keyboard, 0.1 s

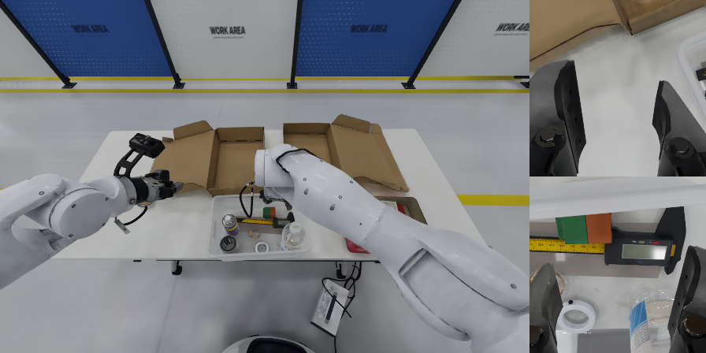R 34 575 308, 2 98 22, 100 -1 -3, 64. L -255 461 308, 26 71 66, 93 0 -37, 40. Camera 682, -1 82 58, 100 1 0

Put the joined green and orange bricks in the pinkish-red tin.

R> a3 f3
